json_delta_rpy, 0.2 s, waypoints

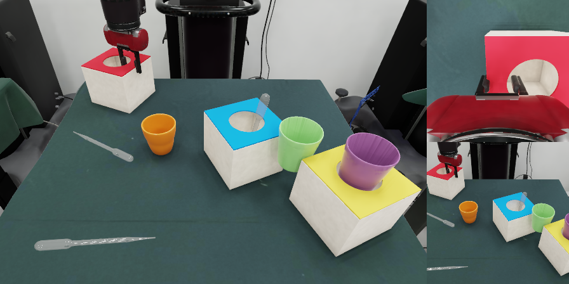R 372 -212 107, 0 0 -100, -44 -90 0, 32. Camera 1070 -35 458, -75 5 -66, 4 100 2

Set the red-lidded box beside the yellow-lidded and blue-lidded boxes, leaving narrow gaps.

{"arm": {"position": {"x": -0.1, "y": -0.1, "z": 0.0}, "rotation": {"roll": 0.1, "pitch": 0.0, "yaw": 0.0}, "grip": 0.00}}
